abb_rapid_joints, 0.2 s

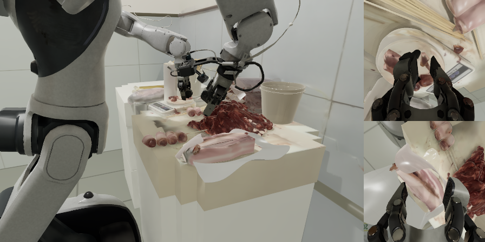R joints 49 -43 -73 -101 -102 -29 -50, 321 -261 163, -26 39 -88, 49 84 22, 67. L joints 12 -47 3 -83 13 -3 -64, 453 228 65, 7 -7 -99, -70 -71 0, 16. Camera 14 -831 355, 35 87 -34, 93 -37 0
T_ROB_R: MoveAbsJ [48.7,-43.1,-73.4,-100.8,-101.9,-28.9,-50.4], vmax, fine, tool0;
T_ROB_R: g_MoveTo 67.0;
T_ROB_L: MoveAbsJ [11.9,-46.9,2.8,-82.6,13.4,-3.4,-63.8], vmax, fine, tool0;
T_ROB_L: g_MoveTo 15.6;

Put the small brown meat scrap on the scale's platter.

T_ROB_R: g_MoveTo 67.6;
T_ROB_L: MoveAbsJ [12.4,-47.5,3.1,-81.3,13.8,-4.1,-63.1], vmax, fine, tool0;
T_ROB_L: g_MoveTo 0.4;
